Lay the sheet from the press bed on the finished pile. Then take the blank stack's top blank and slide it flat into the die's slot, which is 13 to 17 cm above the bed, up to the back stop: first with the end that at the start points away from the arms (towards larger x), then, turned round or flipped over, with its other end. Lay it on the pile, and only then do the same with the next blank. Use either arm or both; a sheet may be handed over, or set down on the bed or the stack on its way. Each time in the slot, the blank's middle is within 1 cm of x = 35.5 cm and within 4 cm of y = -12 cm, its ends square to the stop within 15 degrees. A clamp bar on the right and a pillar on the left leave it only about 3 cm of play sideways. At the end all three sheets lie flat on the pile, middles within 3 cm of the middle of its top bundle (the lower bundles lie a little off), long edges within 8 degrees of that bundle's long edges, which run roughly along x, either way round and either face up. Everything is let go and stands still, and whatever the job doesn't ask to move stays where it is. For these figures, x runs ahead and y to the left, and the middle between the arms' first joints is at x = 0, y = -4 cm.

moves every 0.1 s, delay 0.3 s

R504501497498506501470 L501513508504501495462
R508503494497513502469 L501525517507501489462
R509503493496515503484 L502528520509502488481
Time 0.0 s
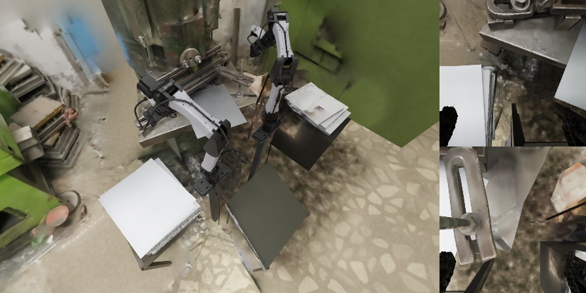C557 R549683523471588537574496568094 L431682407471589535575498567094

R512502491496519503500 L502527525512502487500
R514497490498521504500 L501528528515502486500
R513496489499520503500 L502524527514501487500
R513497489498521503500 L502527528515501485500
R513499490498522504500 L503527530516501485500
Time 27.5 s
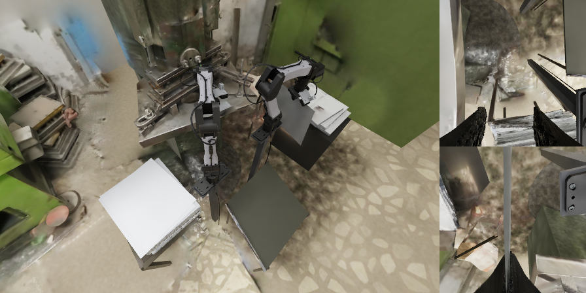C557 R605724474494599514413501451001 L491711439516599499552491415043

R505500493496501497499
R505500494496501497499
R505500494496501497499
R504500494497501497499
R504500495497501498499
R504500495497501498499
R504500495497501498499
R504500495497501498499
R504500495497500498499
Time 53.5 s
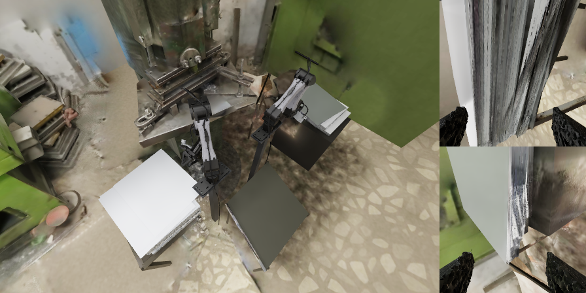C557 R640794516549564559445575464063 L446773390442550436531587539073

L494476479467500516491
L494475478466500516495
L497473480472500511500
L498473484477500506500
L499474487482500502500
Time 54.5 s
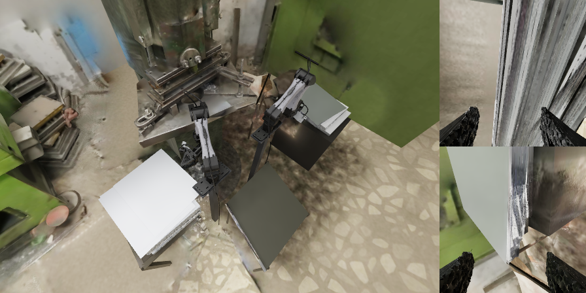C557 R640794516549564559445575464063 L442770386434511426501599514056

L501485486484499496500
L501485486484499496500
L501485486484499496500
L501485486484499496500
L501485486484499496500
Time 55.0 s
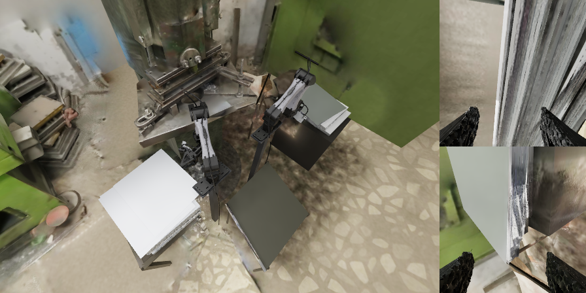C557 R640794516549564559445575464063 L442770386434511426500599514056

L501485486484499496500
L501487488485499496500
L502488490487500497500
L502489494490500498500
L501491496492500498500
L501492497493500499500
L501493497494500499500
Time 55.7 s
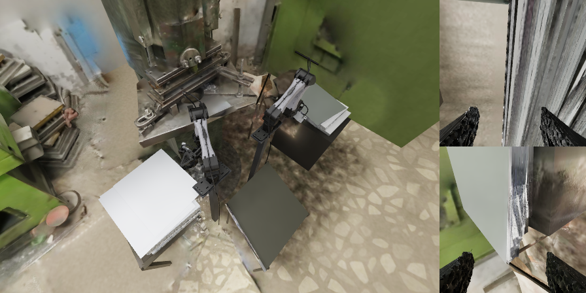C557 R640794516549564559445575464063 L442768384435506425502600506056

L501493497495500499500
L501493497495500499500
L501493497495500499500
L502493497495500499500
L502493497495499499500
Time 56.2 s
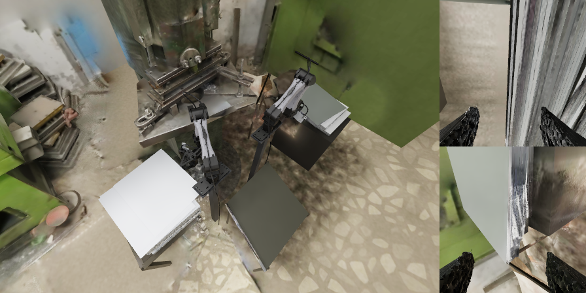C557 R640794516549564559445575464063 L442768384434505425502600504056

L502493497495499499500
L502493497495499499500
L502493497495499499500
L502493497495499499500
L502494497496499499500
L501496497497500500500
L501498498
L501498498
L501499498
L501499498
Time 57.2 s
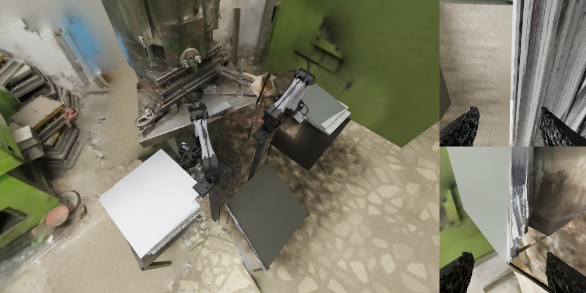C557 R640794516549564559445575464063 L442767384434503425503600501056

L501499498
L501499498
L501499499
L501499498
hold
L496500494
L492501490500501500500
L488503486
L485505486501503500500
L484508487503504501500
L484510488504505501500
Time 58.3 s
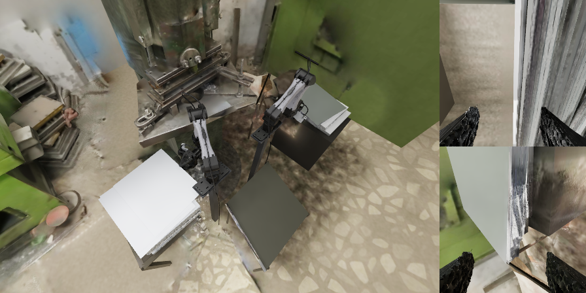C557 R640794516549564559445575464063 L441765381435501424503600498056

L489510493505504502460
L493509498506504502460
L496508502506503502464
L498507501505502502483
L499504501503502501500
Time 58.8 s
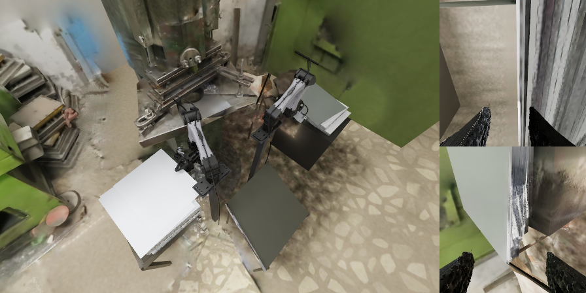C557 R640794516549564559445575464063 L436765375434500425505600495026

L499500502
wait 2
L492496505501501499499
L486493509502501498499
L473489512503502497499
L462485515504502496499
L453483518504503496499
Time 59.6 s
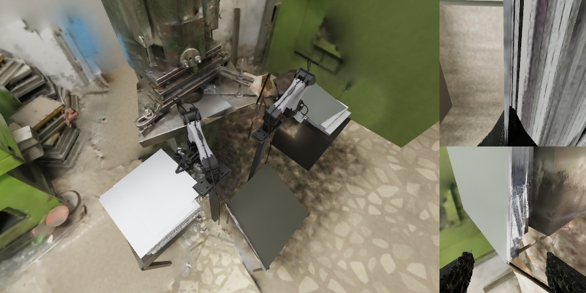C557 R640794516549564559445576464063 L435767376433502426503600500001

L449484519504505496499
L453484519503507496499
L457484519503508496499
L466478519505509494499
L472473517506509493499
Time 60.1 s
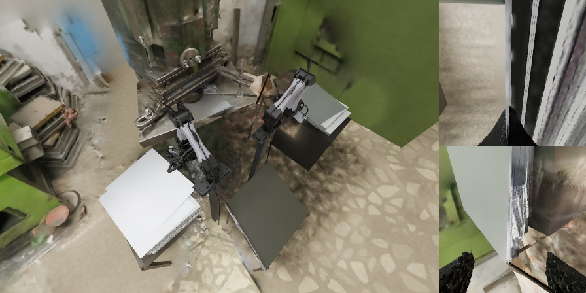C557 R640794516549564559445576464063 L423764375436508423507600505001

L481463516509507491499
L485458518510506489499
L489452520513506486499
L494448516515505484499
L499445513516505482499
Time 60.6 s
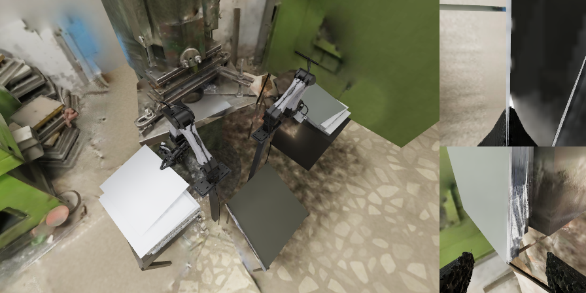C557 R640794516549564559445576464063 L416755376435521427516598514001

L503443512517505481499
L504443511518504481499
L505443512519504480499
L504459510513504485499
L503475507508504491499
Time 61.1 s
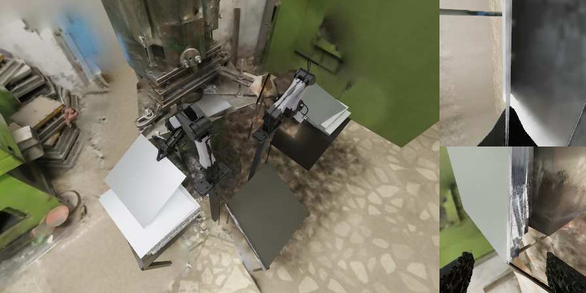C557 R640794516549564559445576464063 L417736380440548435534588533001

L502488505504504495499
L500491505503504497499
L500490505503504497499
L500491505503504497499
L500491505503504497499
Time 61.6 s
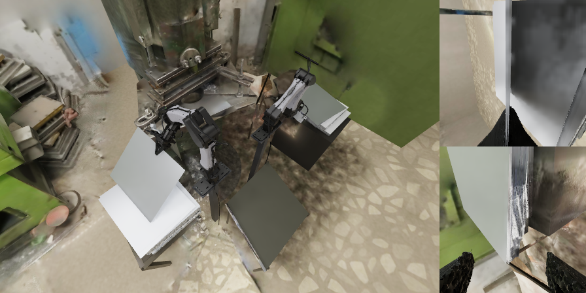C557 R640794516549564559445576464063 L418726382447562442544579543001

L500491505503504497499
L500491505503504497499
L500491505503504497499
L500491505503504497499
L499493505503503498499
L498496505502502499499
L497499505
L497499505
L497499504
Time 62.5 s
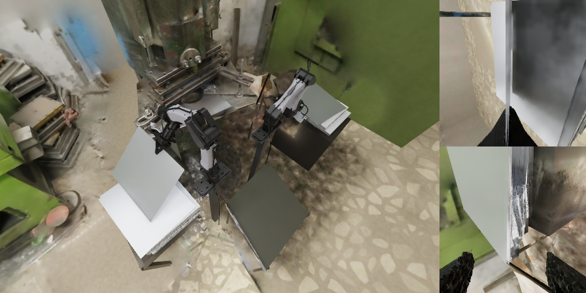C557 R640794516549564559445576464063 L419724382448564443548577543001

L497499504
L497499504
L497499505
L497499505
L497499504
L497500504
L497500504
L500484506506501502499
L502469508511502503499
L504455509514502506499
L503446507515501510499
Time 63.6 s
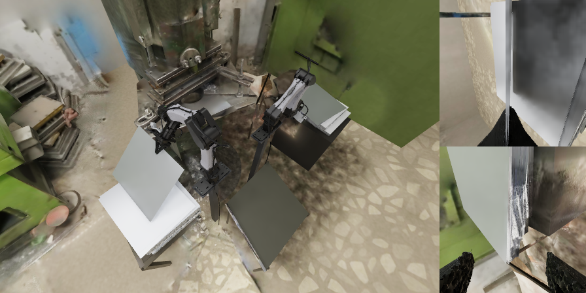C557 R640794516549564559445576464063 L419724382448564443548576542001

L498440504514499515499
L493435505515498521499
L490428505517497525499
L490424505520496527499
L493425507524495526499
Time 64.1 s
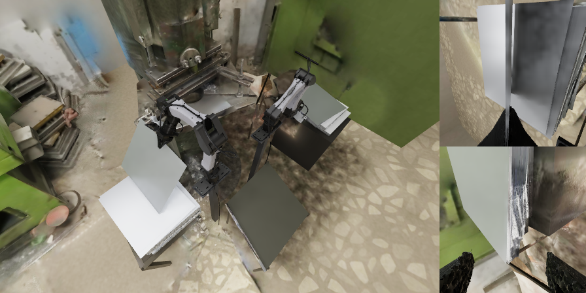C557 R640794516549564559445576464063 L425713385453577457556563553001

L496428508527495524499
L500433511530495522499
L501436513533494521499
L501439516535494519499
L501441518537493518499
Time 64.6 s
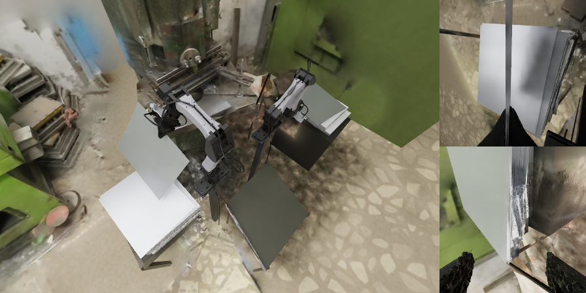C557 R640794516549564559445576464063 L430693387448582477554553565001

L502444521539493516499
L502446523540493515499
L504450526542493513499
L505452528543493511499
L507456531544494508499
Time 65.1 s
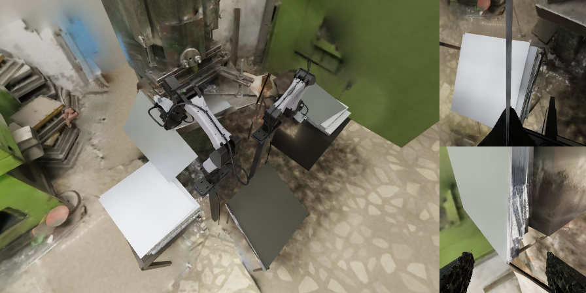C557 R640794516549564559445576464063 L440680389449586502556532577001

L508457533544494506499
L510460534544495504499
L512463535544495501499
L514469536543496497499
L516473537541496494499
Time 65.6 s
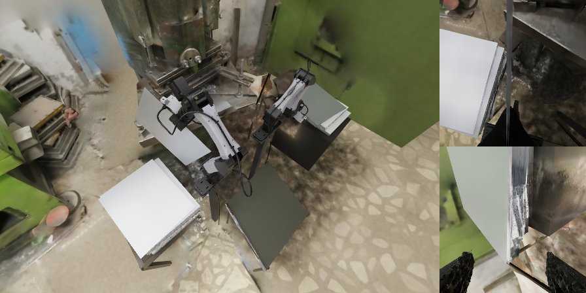C557 R640794516549564559445576464063 L452676392457586527556503583001

L517474539540498492499
L519474541539499490499
L519473542539500488499
L518472545539501487499
L516470549539502487499
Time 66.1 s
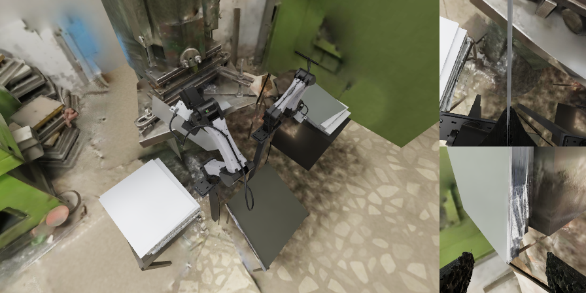C557 R640794516549564559445576464063 L466678393471584546553475581001

L515468554540503487499
L511463559542505487499
L509459565543506487499
L501453559540505493499
L500450559541506495499
